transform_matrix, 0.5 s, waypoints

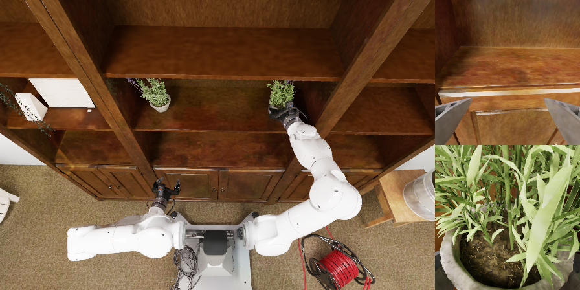R 610 -315 425, 91 15 -40, 16 -99 0, 75. L 361 255 70, 92 -15 -36, -14 -99 6, 86. Camera -148 -3 1350, 50 -1 -86, 0 -100 1
right matrix: 0.393 0.160 0.905 0.610 0.063 -0.987 0.148 -0.315 0.917 -0.001 -0.398 0.425; gripper: 0.075
left matrix: 0.361 -0.137 0.923 0.361 0.005 -0.989 -0.148 0.255 0.933 0.059 -0.356 0.070; gripper: 0.086

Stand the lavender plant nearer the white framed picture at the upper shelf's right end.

right matrix: 0.398 0.160 0.903 0.608 0.063 -0.987 0.147 -0.315 0.915 -0.001 -0.403 0.423; gripper: 0.087
